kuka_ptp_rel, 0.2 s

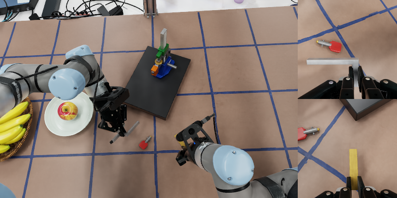R joints 105 -93 151 -170 -83 -16, 317 -115 55, 31 21 -93, 55 -84 0, 14. L joints -95 -110 -107 -89 69 119, 372 111 82, -58 -32 -75, -77 52 37, 10. Camera 171 -20 808, 41 4 -91, -2 -100 -5

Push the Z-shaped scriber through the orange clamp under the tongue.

R: GRIP(0.1)
L: PTP_REL {A1 0.55, A2 -2.53, A3 2.34, A4 -3.74, A5 -2.67, A6 4.40}
L: GRIP(0.2)
